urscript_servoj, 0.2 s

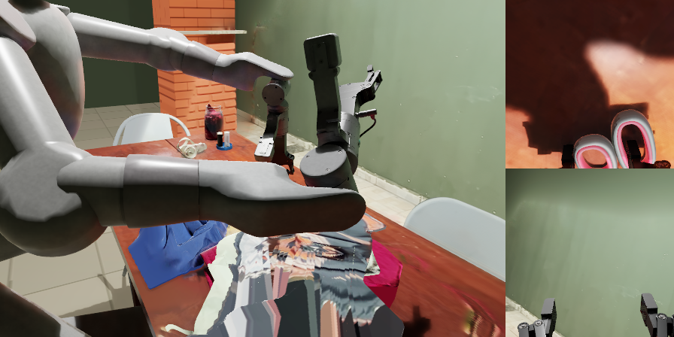R joints 35 43 -22 -58 62 -27 67, 565 -263 342, 47 79 39, 75 -59 29, 70. L joints -79 -1 109 -26 -1 -4 -71, 580 121 16, 9 14 -99, -84 54 0, 43. Camera 225 -879 438, 25 90 -36, 96 -27 1
servoj([0.6175, 0.7466, -0.3777, -1.0080, 1.0868, -0.4786, 1.1770]) # right
rq_move(3) # right
servoj([-1.3837, -0.0259, 1.8966, -0.4462, -0.0259, -0.0694, -1.2447]) # left
rq_move(101) # left

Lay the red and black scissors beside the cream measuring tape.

rq_move(0) # right
servoj([-1.3878, -0.0358, 1.9188, -0.4296, -0.0347, -0.0758, -1.2433]) # left
rq_move(176) # left
